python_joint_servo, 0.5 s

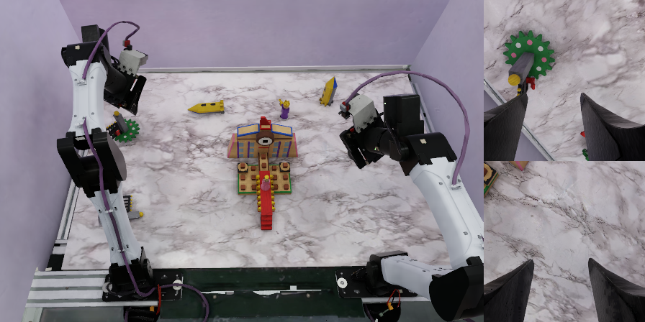R joints 8 66 65 -48 -10 -29, 294 -251 206, 62 26 -74, 58 -79 21, 55. L joints 9 126 132 -77 13 35, 464 369 167, 35 -17 -92, -46 -89 -2, 53. Camera -166 52 944, 50 -1 -87, -1 -100 0
right.servo_j([0.138, 1.159, 1.139, -0.830, -0.175, -0.506])
right.gripper.move(0.055)
left.servo_j([0.156, 2.191, 2.302, -1.336, 0.225, 0.619])
left.gripper.move(0.053)

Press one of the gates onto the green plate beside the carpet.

right.gripper.move(0.056)
left.servo_j([0.254, 2.325, 2.507, -1.428, 0.379, 0.804])
